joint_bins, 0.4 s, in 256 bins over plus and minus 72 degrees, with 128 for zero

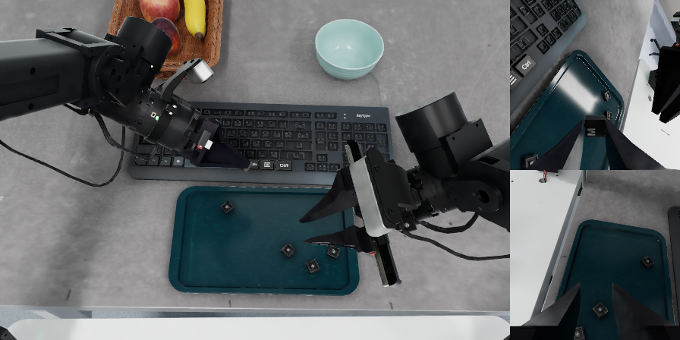R joints 30 70 35 -23 -48 -57, 163 -67 119, -8 82 -57, 99 15 6, 24. L joints -26 101 64 -35 55 11, 260 25 117, -20 -82 -54, -61 -33 72, 14. Camera -33 5 623, 48 0 -87, -1 -100 0

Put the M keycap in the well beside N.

138 133 138 110 149 121 67 124 138 146 114 107 151 21
